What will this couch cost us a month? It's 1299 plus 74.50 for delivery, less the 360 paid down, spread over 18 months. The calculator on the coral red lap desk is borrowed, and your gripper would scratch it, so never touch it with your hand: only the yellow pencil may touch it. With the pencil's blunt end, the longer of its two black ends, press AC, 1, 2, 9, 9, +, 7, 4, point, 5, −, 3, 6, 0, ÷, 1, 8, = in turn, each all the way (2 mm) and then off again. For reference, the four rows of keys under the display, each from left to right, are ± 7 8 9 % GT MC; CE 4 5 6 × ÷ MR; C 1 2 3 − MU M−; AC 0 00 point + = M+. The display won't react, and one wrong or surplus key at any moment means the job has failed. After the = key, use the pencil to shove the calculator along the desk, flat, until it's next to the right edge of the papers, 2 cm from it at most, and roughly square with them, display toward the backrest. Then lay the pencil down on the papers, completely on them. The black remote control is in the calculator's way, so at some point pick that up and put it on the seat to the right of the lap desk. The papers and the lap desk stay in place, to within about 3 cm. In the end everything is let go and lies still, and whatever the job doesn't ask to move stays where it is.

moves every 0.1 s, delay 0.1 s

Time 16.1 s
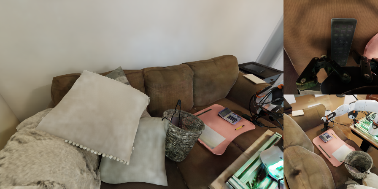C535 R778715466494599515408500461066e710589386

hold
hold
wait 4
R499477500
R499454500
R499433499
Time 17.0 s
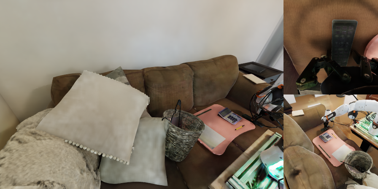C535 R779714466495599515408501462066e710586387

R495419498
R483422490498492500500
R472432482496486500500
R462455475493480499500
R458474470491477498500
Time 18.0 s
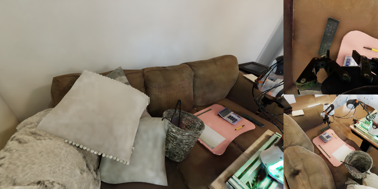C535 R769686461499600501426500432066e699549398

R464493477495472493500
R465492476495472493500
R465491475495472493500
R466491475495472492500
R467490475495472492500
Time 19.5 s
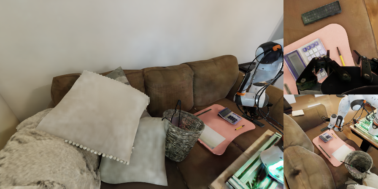C535 R740687446533594502508500400066e673536403

R470497479498479494500
R475500481498483495500
R480502484498485496500
R484504486498487496500
R486505487499488497500
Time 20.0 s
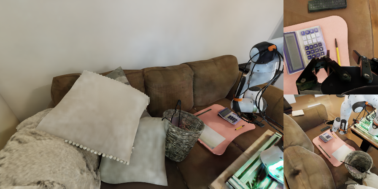C535 R730688441538592509530497405066e665536403

R487506488499489497500
R487505488499490497500
R487504489498490497500
R487504489498491497500
R488502490499491497500
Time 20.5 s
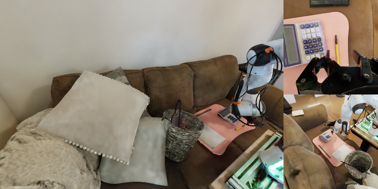C535 R727691439540591511537495407066e663539404

R491500491499492498500
R494498491499494498500
R495497491499495498500e493499499
R496497492499495498500
R496497492499495498500
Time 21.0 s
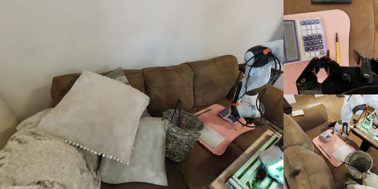C535 R725692438540591512540494409066e661541404

R497497492499496499500
R498497494499497499500
R499498497
R500498500
R500498502
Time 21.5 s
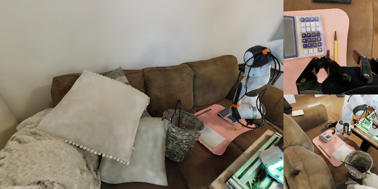C535 R724692436541590513544493410066e660541404

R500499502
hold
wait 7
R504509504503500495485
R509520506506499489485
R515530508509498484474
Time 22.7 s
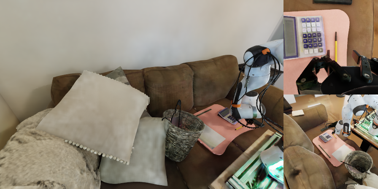C535 R724691437541590513544493411065e660541404

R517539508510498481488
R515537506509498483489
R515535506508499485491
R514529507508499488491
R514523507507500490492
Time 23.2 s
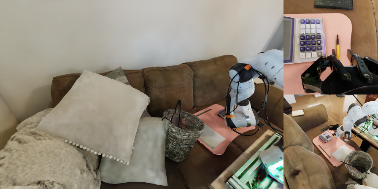C535 R727701438555581521546492411034e646561403

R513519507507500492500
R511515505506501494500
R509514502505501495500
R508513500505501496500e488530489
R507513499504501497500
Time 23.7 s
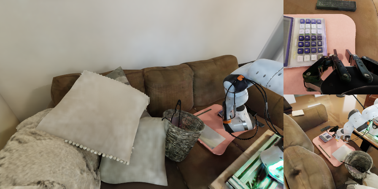C535 R729706440559577524546492412030e641572401

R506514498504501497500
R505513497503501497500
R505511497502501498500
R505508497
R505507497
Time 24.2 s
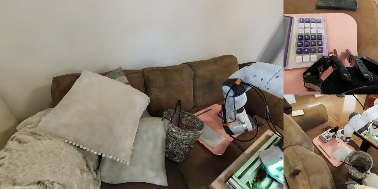C535 R729708441560575526546493412030e640577400

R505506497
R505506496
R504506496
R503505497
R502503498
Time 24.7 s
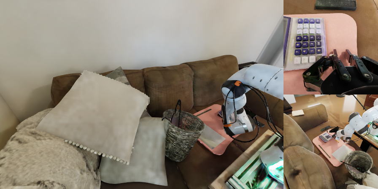C535 R730709441561575526545494411030e639578399

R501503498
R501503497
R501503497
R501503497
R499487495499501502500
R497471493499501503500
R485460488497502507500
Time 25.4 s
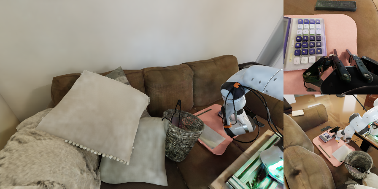C535 R731709441562574526545494411030e638578398

R472450485495502510500
R457454484493503514511
R445460483493503516511
R443468482492503516511
R454475484493501513500
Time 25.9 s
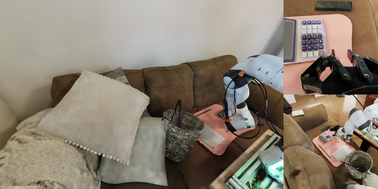C535 R725700438558578523543494410041e638565401

R462479485493500512509
R468481487494500510508
R472483489495499509508e511457499
R474483492495499509500
R476483493496499508500
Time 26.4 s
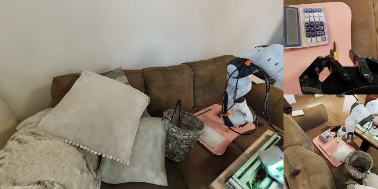C535 R712697434550585516541493409050e637551401

R478483494497500508500
R478484495498500508500
R479485495498500507500
R479485495498500507500
R480485496498500507500
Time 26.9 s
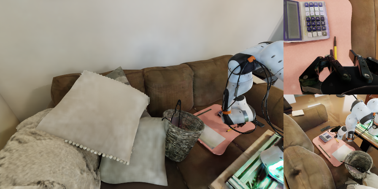C535 R707695433546587514541492409050e637547400

R483485497499500507500
R486485498499500506500
R488486498499500505500
R489486498499500505500
R489486499500499505500
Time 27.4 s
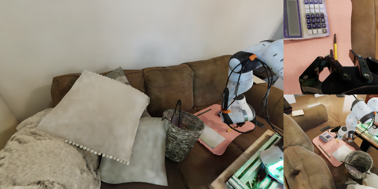C535 R705695432545588513541492409050e638545400

R489486499500499505500
R490486501500500505500
R492486506501500504500
R493488509502499502500
R495492509
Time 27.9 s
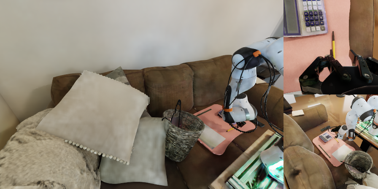C535 R704694430542590511541492409050e640542400

R498498505
R500502502
R502504500
R503504500
R503504500
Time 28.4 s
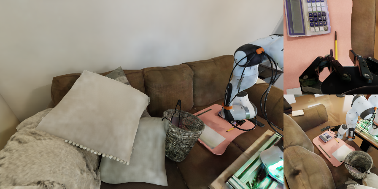C535 R702691432540591512542494409050e641538400

R503504501
R503504501
R503503501
R502503502
R501502504
R501501504
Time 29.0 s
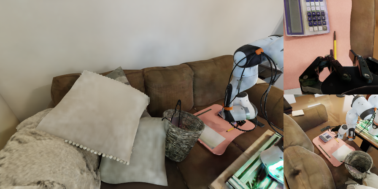C535 R702692431541590512542493410050e641539400

R500500504
R500499503
hold
hold
hold
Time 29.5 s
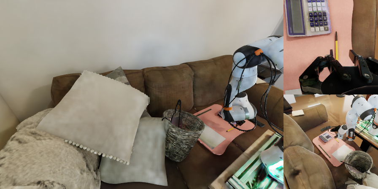C535 R702692432541590513542494410050e641540400

hold
R501500498
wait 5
R505510502502499495493
R510520504505498489493
R514530507508497484487
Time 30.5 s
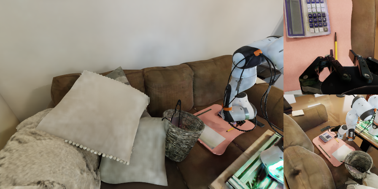C535 R703692432543589513542493409046e638542399

R514537510509495482493
R511533510508495485494
R510531510507495488493
R510525510506496491494
R510520510505498493494
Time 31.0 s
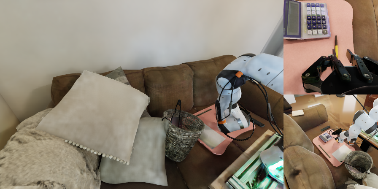C535 R707702433557579521544492410033e623564393

R508516509504499495500
R506513507503499496500
R503513503
R502513501
R502513499
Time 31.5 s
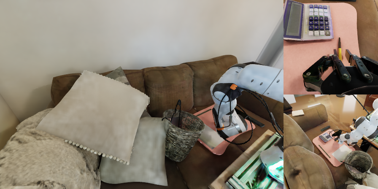C535 R709706435561574526546493411030e618576389

R502513498
R502511498
R502509498
R502506497
R502505497
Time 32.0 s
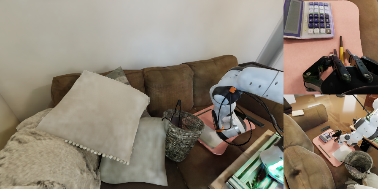C535 R709709436562574527546494412030e618579388

R502504497
R501504497
R501503497
R501503497
R501503497
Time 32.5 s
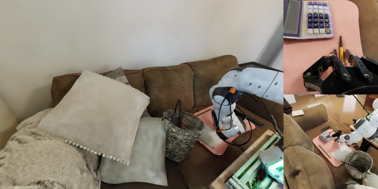C535 R709710436562574526545494411030e618579388

R501503497
R501503497
R501503497
R500502497
R500502498
R500502498500500500470
R500502498500500500470
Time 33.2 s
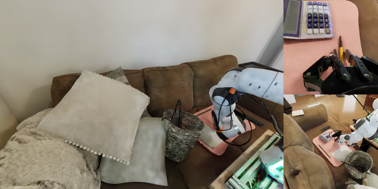C535 R709710436562574526545494411030e618580387

R500502498500500500471
R500502498500500500488
R499501499500500500492
R499501499500500500492
R499501500500500500492
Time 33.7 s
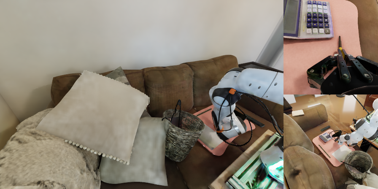C535 R710710435562574526545493411008e618580387

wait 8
R499483500
R499467500
R498450500
R497435501500501501492
R493436504497505508492
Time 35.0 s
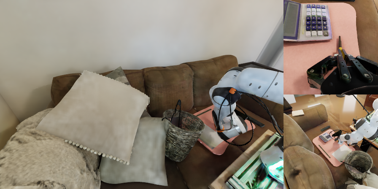C535 R711708435563573526545493411008e618579387

R490442505494509514492
R490452506492513520492
R493459508491515523492
R495463511492516524492
R496467512494515525492
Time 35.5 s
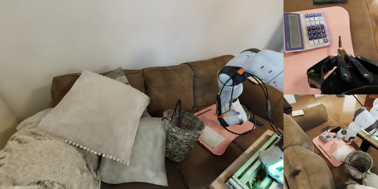C535 R710695436558580515533494406008e624557394

R496469513496514525492
R496472514498513524492
R498474517499513524492
R501474520501513524492
R503474521502512523492e583454491
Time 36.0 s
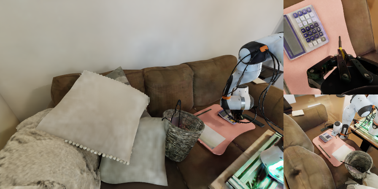C535 R709690437532595496509493401008e650534400

R507473522503512523492
R511472521505513522492
R513472522506514521492
R515472522507513521492
R515473521508513520492
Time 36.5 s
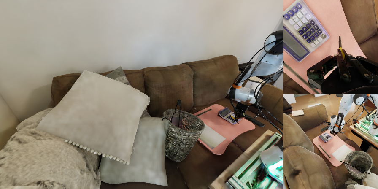C535 R709689440503600492490492401008e676526398

R516474521510514520492
R518474520511514520492
R520475518512514519492
R523475518512514518492
R525477517513514517492
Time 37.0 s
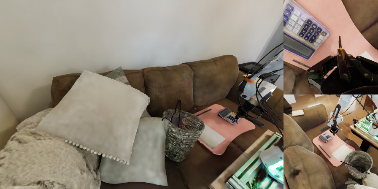C535 R710687442477597499472492404008e695525392

R526480516514514517492
R526483515515514516492
R527487513516515515492
R528489512517515514492
R529490511517516514492
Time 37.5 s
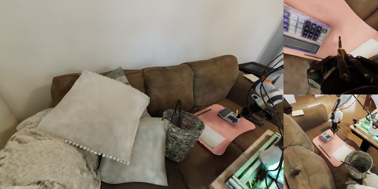C535 R712684443455588515455492411008e712526383

R530491510518516513492
R531492509519516512492
R529491509515511507492e539517458
R527493509513509504492e533517461
R526494510512507501492
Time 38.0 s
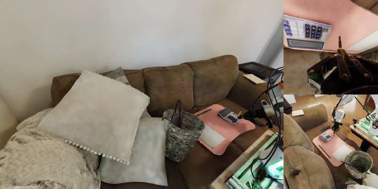C535 R714685443443572539438493422008e729534370

R525496509511506500492
R526498507511506499492
R527497507509505498492e518513473
R527494507508503496492e514507477
R527491507507502495492
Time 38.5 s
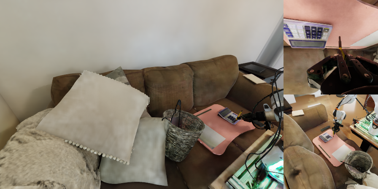C535 R714687443441565547433493426008e735540363

R528490505505500493492
R527490504505499492492
R526490503504499492492
R523491501504500494492
R516493498502500496492
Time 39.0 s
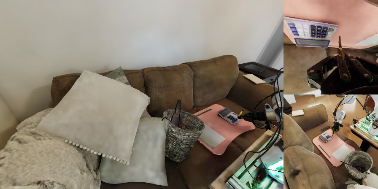C535 R718686446443564551431497427008e737542360

R508495496
R501497497
R497497498
R495498498
R495499497
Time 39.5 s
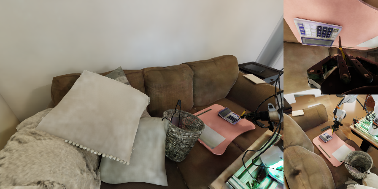C535 R722685446445564553431501428008e738542358

R497500497
R498500498
hold
hold
R501501499
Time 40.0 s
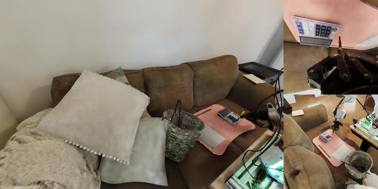C535 R721684445444565552432501427008e738541358

R501501499
hold
hold
hold
hold
R499501510
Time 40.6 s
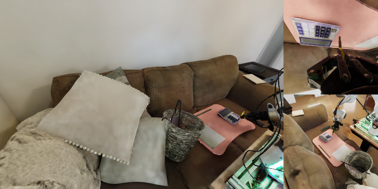C535 R721685445445565552432500427008e738541358

R498502517
R498503523
R499504524e501515504
R501508518e504519500
R503513512
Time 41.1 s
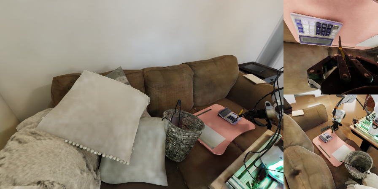C535 R719684449444566550432499426008e736541361

R504517508
R504518507503502501492
R504519507503502501492
R504520507503501501492
R504518507503501501492e511530487
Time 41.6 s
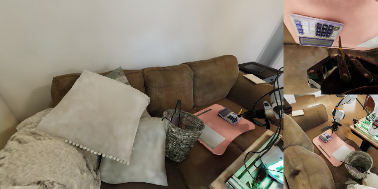C535 R719686450444566550432498427008e737543361

R505516507503501500492e511527487
R505512507503502501492
R504508508504503501492
R504506508503503501492
R504506509503502501492
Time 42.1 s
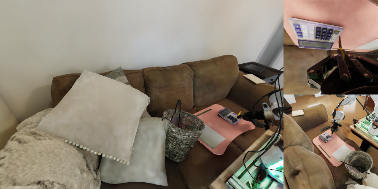C535 R719689449444567549433498426008e738546360

R503505507503502501492
R502506505
R500505502
R499502501
hold
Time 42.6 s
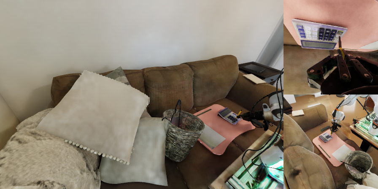C535 R720691451445565553431500428008e740550358

R499498500
R499498499
R500498498
R500499497
R500499497
R500499497
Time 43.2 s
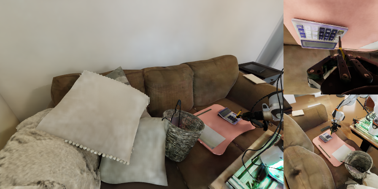C535 R720691452445564553431500428008e740551358

R500499497
R500499497
R500499497
R500499497
R499499497
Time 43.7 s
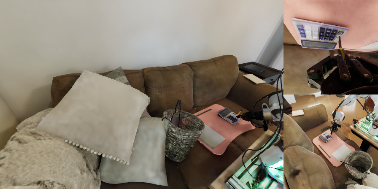C535 R720691452445564553431501428008e740551358

R498499498
R498499498
R498499499
R498499500
hold
